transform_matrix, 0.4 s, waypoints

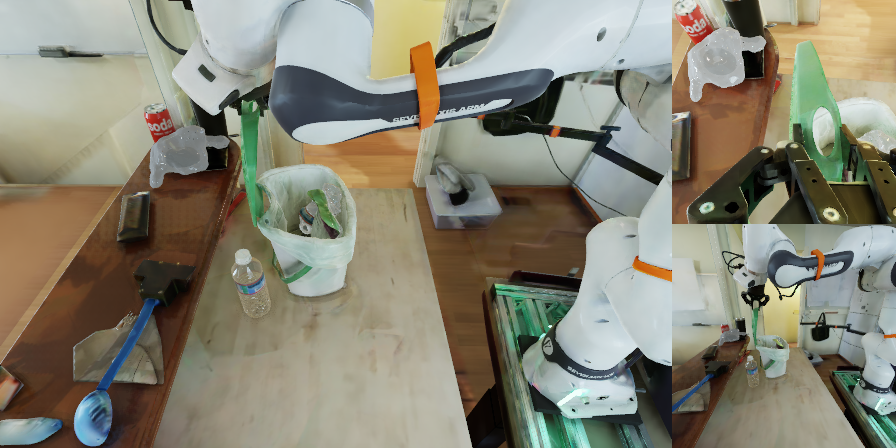R 666 -147 443, 28 -62 -73, -95 -29 -12, 33. Camera 439 406 726, 10 -71 -69, -99 -14 0
matrix: 0.130 -0.950 0.283 0.666 -0.727 -0.285 -0.625 -0.147 0.674 -0.125 -0.728 0.443; gripper: 0.033

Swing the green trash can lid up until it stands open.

matrix: 0.164 -0.961 0.221 0.684 -0.713 -0.271 -0.647 -0.143 0.682 -0.051 -0.730 0.438; gripper: 0.000
